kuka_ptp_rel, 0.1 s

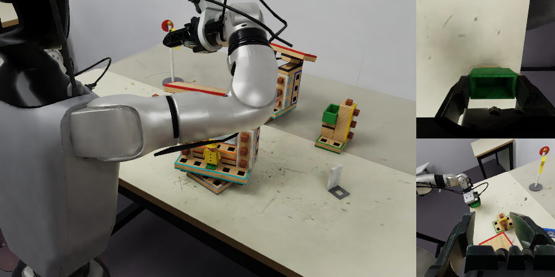R joints -91 -53 39 11 82 56 40, 311 18 278, 8 92 -39, 93 -21 -30, 50. L joints -31 88 -44 20 -16 -14 -67, 216 300 33, 0 -26 -96, -100 -2 1, 52. Camera -253 -467 541, 67 49 -55, 59 -81 0

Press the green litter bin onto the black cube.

R: GRIP(50.1)
L: PTP_REL {A1 -4.67, A2 -3.86, A3 -0.45, A4 -0.60, A5 2.26, A6 5.85, A7 -2.06}
L: GRIP(11.4)
